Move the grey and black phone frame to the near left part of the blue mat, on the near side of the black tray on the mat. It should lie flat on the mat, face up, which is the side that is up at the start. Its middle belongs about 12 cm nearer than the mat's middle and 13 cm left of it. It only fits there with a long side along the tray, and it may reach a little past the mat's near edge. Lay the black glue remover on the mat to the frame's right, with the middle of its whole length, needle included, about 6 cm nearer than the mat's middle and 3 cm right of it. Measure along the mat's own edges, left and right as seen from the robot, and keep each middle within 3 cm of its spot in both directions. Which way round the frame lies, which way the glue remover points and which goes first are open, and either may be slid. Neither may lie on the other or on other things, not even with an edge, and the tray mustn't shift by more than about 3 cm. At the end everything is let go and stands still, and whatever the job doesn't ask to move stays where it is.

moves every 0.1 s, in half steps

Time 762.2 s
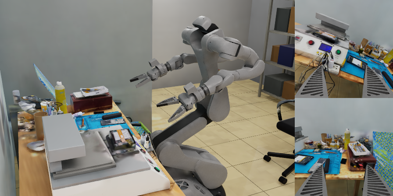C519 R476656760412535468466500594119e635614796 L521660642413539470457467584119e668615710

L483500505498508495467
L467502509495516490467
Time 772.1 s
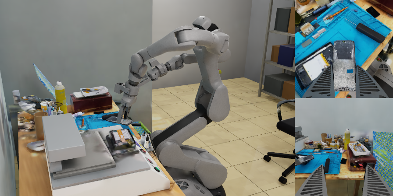C519 R476656760412535468466500594119e635614796 L465683672472595515548501588067e544548630

L531504450501536498500
L530504451501536498500
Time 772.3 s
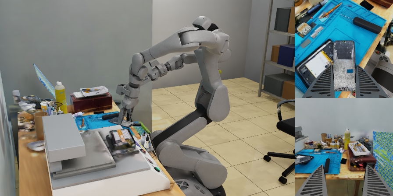C519 R476656760412535468466500594119e635614796 L467684668474595518557500582067e546548627

L527504455501534498500
L521502461502536501500
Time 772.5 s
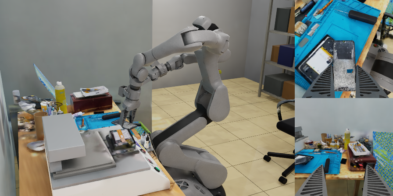C519 R476656760412535468466500594119e635614796 L471685662479595521570500571067e549548625

L517502466502536501500
L514502469502536501500
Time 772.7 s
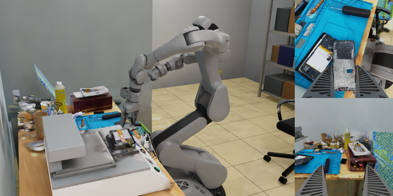C519 R476656760412535468466500594119e635614796 L473686658482595524579500561067e550548623

L512504472502536501500e509514486
L511506476502538501500e507518488
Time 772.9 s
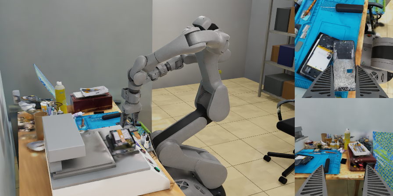C519 R476656760412535468466500594119e635614796 L474685655484595526585500553067e551549622

L512514483502538501500
L511516487502536501500
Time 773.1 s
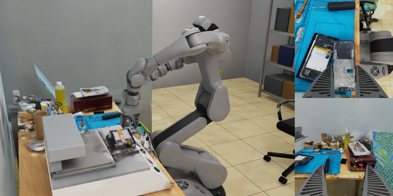C519 R476656760412535468466500594119e635614796 L475687653488595528593500538067e551551622

L508514495501532498500
L505514498501528498500
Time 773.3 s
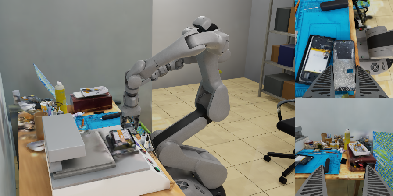C519 R476656760412535468466500594119e635614796 L475688652492595530596500527067e549553622

L504520499500516500500
L506524500
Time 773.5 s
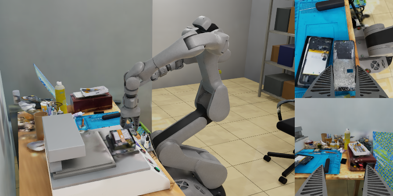C519 R476656760412535468466500594119e635614796 L475690652493595530597500524067e548554623

L504522501
L502518501
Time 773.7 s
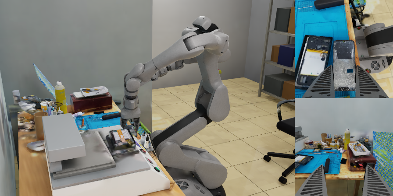C519 R476656760412535468466500594119e635614796 L475691652493595530597500524067e548555623

L501516498
L501514498
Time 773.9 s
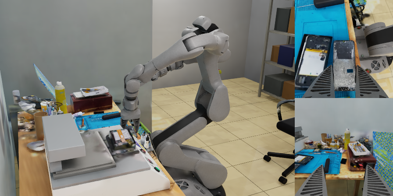C519 R476656760412535468466500594119e635614796 L475693652493595530597500524067e547556623

L502514501
L502512501
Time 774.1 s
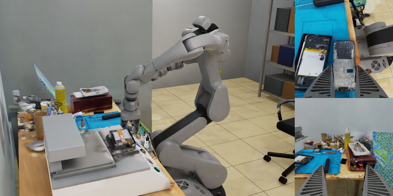C519 R476656760412535468466500594119e635614796 L476694652493595530597500524067e547556623

L500512500
L500508500500502500514
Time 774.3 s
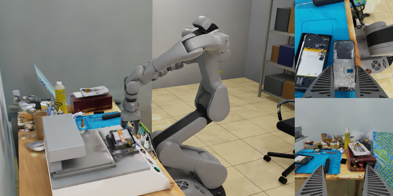C519 R476656760412535468466500594119e635614796 L476694652493595530597500524069e547557623

L500504500500502500510
L500502500500502500505
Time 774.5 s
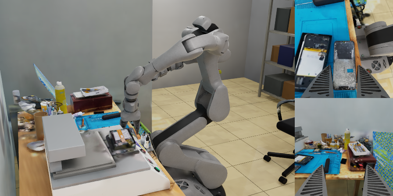C519 R476656760412535468466500594119e635614796 L475695652493595530597500524076e547557623

hold
hold
hold
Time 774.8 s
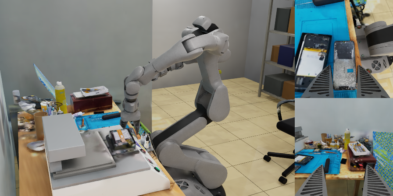C519 R476656760412535468466500594119e635614796 L475695652493595530597500523076e547557623

hold
hold
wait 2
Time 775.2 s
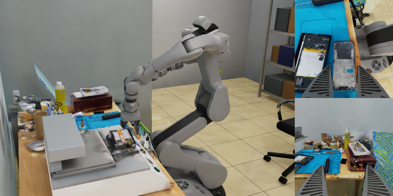C519 R476656760412535468466500594119e635614796 L475695652493595530597500523076e546557623

R484504486504492495460 L502478501
R467508473509486488460 L503456499
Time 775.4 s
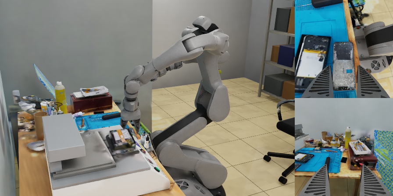C519 R474658759415540466463499593087e631621798 L476692653493595531598500522076e547556623

R457500461510482489461 L504436495
R454496456510480491485 L510428497
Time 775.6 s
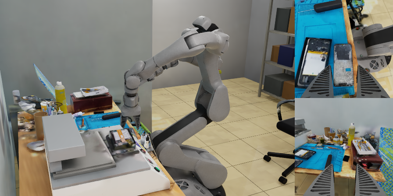C519 R470659756419545462457498590062e619634799 L477686653494595530598500522076e550552622

R454498456508482490494 L511426498
R454498456510482489500 L527434495
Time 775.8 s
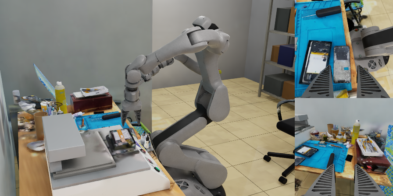C519 R467661751424551459451497587058e603646801 L478679653494595530598500522076e554547621

R454500456509482493500e319572534 L544442495e562470469
R467494475506490496500 L529466498e542486477
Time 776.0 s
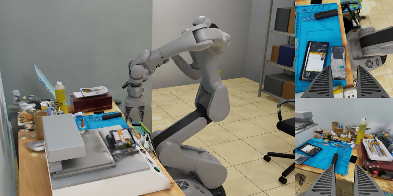C519 R464661747428553455446498584058e589652803 L482675653494595530598500521076e558545619

R467502486512492491500 L529468498
R464516465515488482500e285470617 L544468497
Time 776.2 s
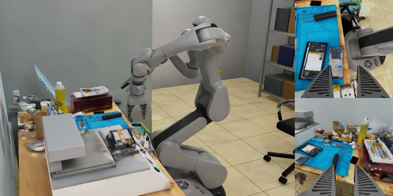C519 R462661744430555454443498582058e579652810 L486671653494595531598499522076e563543617

R448526456522484476500e239446616 L548468496
R443522464523484477500e245428605 L537476497
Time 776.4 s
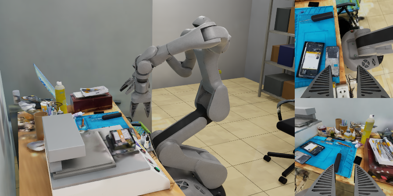C519 R461663740433557452441498581058e571652814 L490669653494595531598499522076e567541616

R438526460527484472500e232402594 L518486496
R428530463531488469500e230376574 L506494496
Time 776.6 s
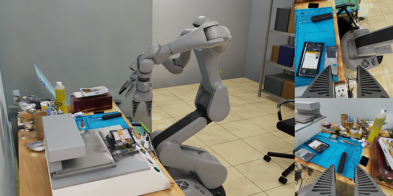C519 R460667731443565449434501575058e551646821 L492667653493595531598500522076e570541615

R422528480532494471500e262370552 L501500496
R412530496533504474500e291374518
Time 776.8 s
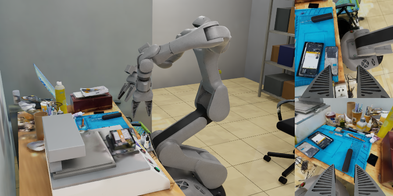C519 R459673726455576453430503572058e532637824 L492667653493595531598500522076e570541615

R408520496528510481500e327376495
R421500482517508489500e375400482
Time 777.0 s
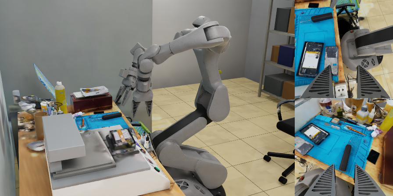C519 R456678725460582460431502572058e520629824 L492667652493595530597500522076e570541615

R432496475514512490500e394400476
R446496472512516490500
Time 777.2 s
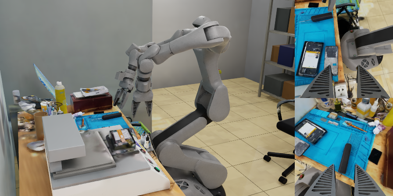C519 R453682723465587466433502574058e510621822 L492667652493595530597500522076e570541615

R447490470509516493500e420406469
R448474479504512501500e449434477
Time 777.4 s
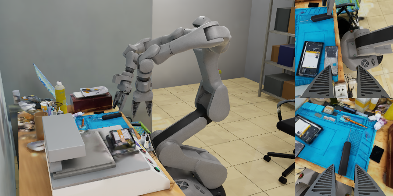C519 R450684721468591473437501578058e502611818 L492667652493595530597500523076e570541615

R458470476499512502500
R487504483505514493500
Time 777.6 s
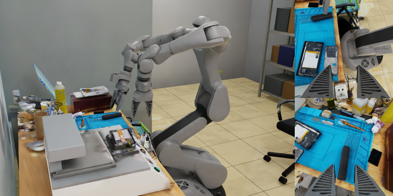C519 R449685719469592475440501580058e498607816 L492667652493595530597500523076e570541615

R485504484505514493500e463444472
R471482479503510499500
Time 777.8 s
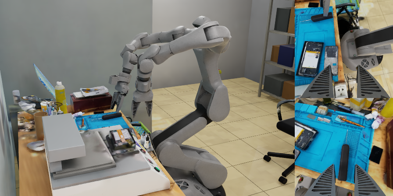C519 R449686719470593478444501583058e495602814 L492667652493595530597500523076e570541615

R483490483501508498500
R493498491
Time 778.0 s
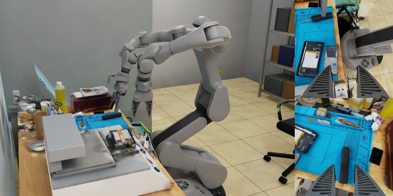C519 R447685717470593479446501584058e493600812 L492667652493595530597500523076e570541615

R495504496503506499500e487474489
R498510499504508495500e485468484
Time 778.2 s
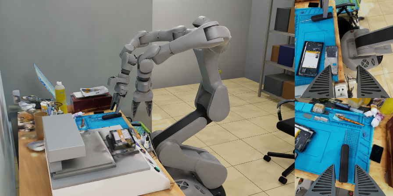C519 R448688718472594482448500585058e492598811 L492667652493595530597500523076e570541615

R490492488501510498500
R493498491503510497500
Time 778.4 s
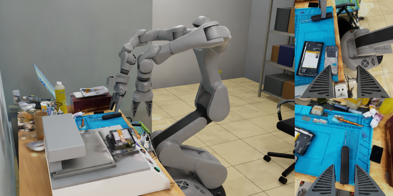C519 R447688717472595484451501587058e491596809 L492667652493595530597500523076e570541615

R497506497503508497500
R491496495
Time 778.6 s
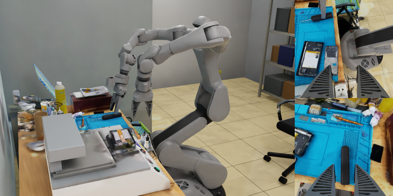C519 R447688716473595485453500588058e490594807 L492667652493595530597500523076e570541615

Re496484499
Re496486499
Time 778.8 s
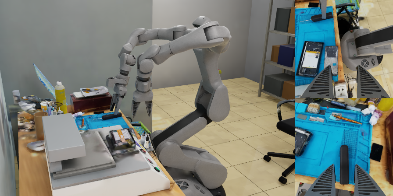C519 R447689717473595486453500588058e490594807 L492667652493595530597500523076e570541615

R496492494
R499496496
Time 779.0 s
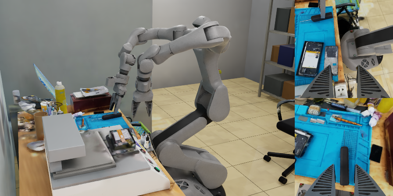C519 R446688717472595485453500588058e490593807 L492667652493595530597500523076e570541615

hold
hold
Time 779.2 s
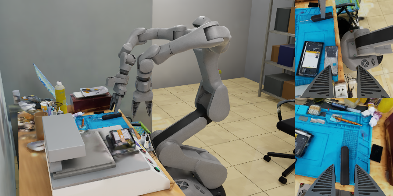C519 R446688716472595485453500588058e490593807 L492667652493595530597500523076e570541615

hold
hold
hold
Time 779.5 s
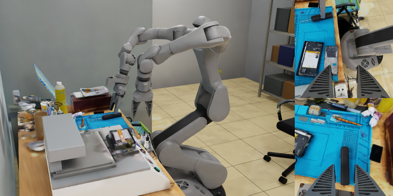C519 R446688716472595485453500588058e490593807 L492667652493595530597500523076e570541615

hold
R494512498
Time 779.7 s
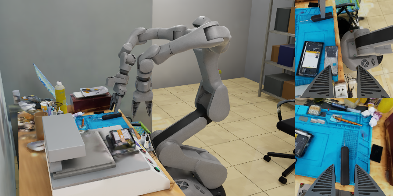C519 R446688716473595485453500588058e489593807 L492667652493595530597500523076e570541615

R487522495
R487528495
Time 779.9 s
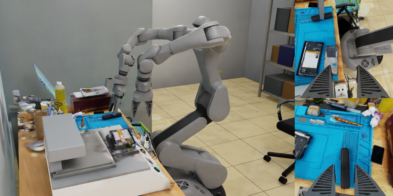C519 R445689715473595485454501589058e489593806 L492667652493595530597500523076e570541615

R492532497e492484486
R497528501e493474491
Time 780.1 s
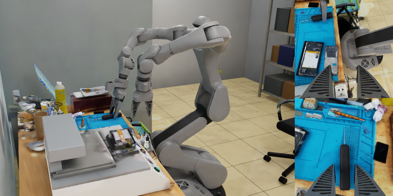C519 R446695716474596486453500588058e489592805 L492667652493595530597500523076e570541615

R484500492
R489498494499498504464
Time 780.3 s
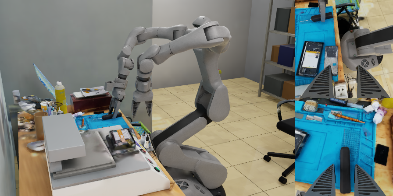C519 R444695715473595485453501588049e488591804 L492667652493595530597500523076e570541615

R496502501501498503464
R497500501502500501483
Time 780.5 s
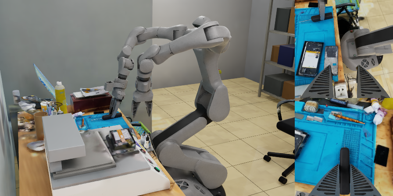C519 R444695715473595485453500588028e488591804 L492667652493595530597500523076e570541615

R499500502500500500495
R499502504500500500495
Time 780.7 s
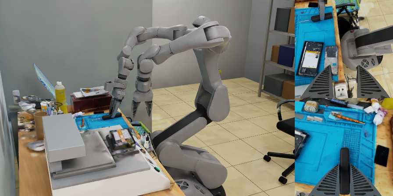C519 R444695715473595485453500588029e488591804 L492667652493595530597500523076e570541615

R499502504500500500495
R501480503500498500505
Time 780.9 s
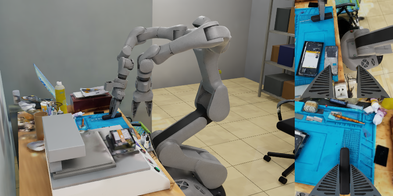C519 R444694715473595485453500588029e488591804 L492667652493595530597500523076e570541615

R499460502
R500468500e496468501
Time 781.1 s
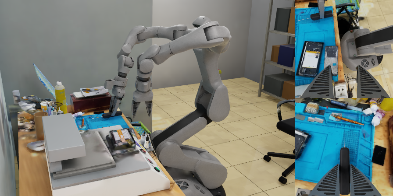C519 R444691716473595485453500588029e488589805 L492667652493595530597500523076e570541615

R497484497e497476497
R496490492
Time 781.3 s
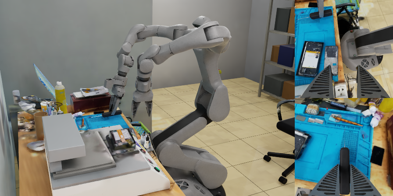C519 R444690716473595485452500588029e488587805 L492667652493595530597500523076e570541615

R500494494
R501498496
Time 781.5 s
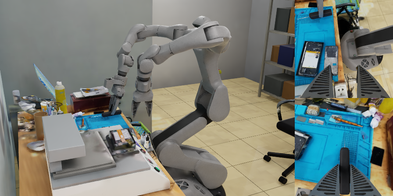C519 R444690716472595485452500588029e488586805 L492667652493595530597500523076e570541615

hold
hold
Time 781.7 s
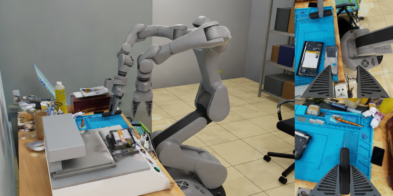C519 R444690715473595485452500588029e488586805 L492667652493595530597500523076e570541615

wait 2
R508494479500502500500
R516488461500504500500
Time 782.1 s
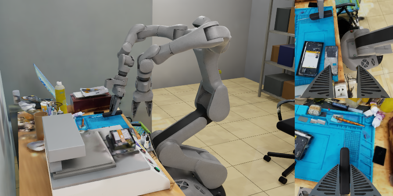C519 R445689713473595485453501588029e487586803 L492667652493595530597500523076e570541615

R519486443
R522490434501504503500e483476441
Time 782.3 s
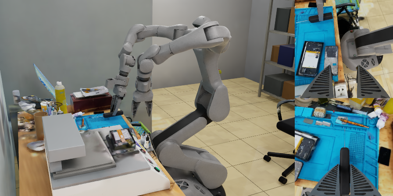C519 R447688709473595485454501589029e486586800 L492667652493595530597500523076e570541615

R515496452e486468450
R507490451499502502500
